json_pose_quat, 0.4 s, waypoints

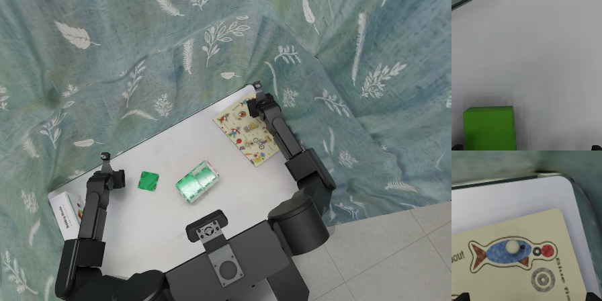R 507 -392 84, 68 -7 -73, -9 -100 1, 55. L 482 254 52, 35 -16 -92, -41 -91 1, 60. Camera 35 -16 1291, 26 -13 -96, -45 -89 0
{"right": {"position": [0.507, -0.392, 0.084], "rotation": [0.020, 0.930, -0.040, 0.365], "gripper": 0.055}, "left": {"position": [0.482, 0.254, 0.052], "rotation": [0.045, 0.959, -0.205, 0.191], "gripper": 0.060}}

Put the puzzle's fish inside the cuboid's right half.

{"right": {"position": [0.508, -0.390, 0.068], "rotation": [0.015, 0.931, -0.043, 0.361], "gripper": 0.047}, "left": {"position": [0.491, 0.272, 0.044], "rotation": [0.039, 0.963, -0.188, 0.189]}}
